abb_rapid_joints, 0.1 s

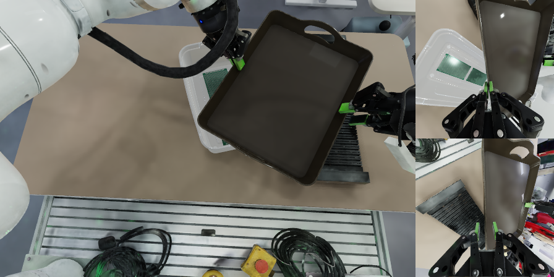R joints 57 -55 -51 -154 -22 137 -125, 420 -297 212, 26 49 -83, 39 74 56, 34. L joints -24 29 -6 -77 -31 105 8, 552 -51 192, -26 -48 -84, -39 -74 55, 7. Camera 154 4 741, 34 1 -94, 6 -100 0
T_ROB_R: MoveAbsJ [56.9,-54.9,-51.1,-154.0,-21.6,136.7,-124.8], vmax, fine, tool0;
T_ROB_R: g_MoveTo 34.3;
T_ROB_L: MoveAbsJ [-24.4,29.0,-6.2,-76.7,-30.8,104.7,8.3], vmax, fine, tool0;
T_ROB_L: g_MoveTo 7.2;

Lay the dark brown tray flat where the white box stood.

T_ROB_R: MoveAbsJ [54.3,-58.8,-48.0,-152.1,-20.8,130.0,-124.7], vmax, fine, tool0;
T_ROB_R: g_MoveTo 38.1;
T_ROB_L: MoveAbsJ [-24.3,28.5,-6.1,-77.4,-30.9,104.8,8.5], vmax, fine, tool0;
T_ROB_L: g_MoveTo 0.0;
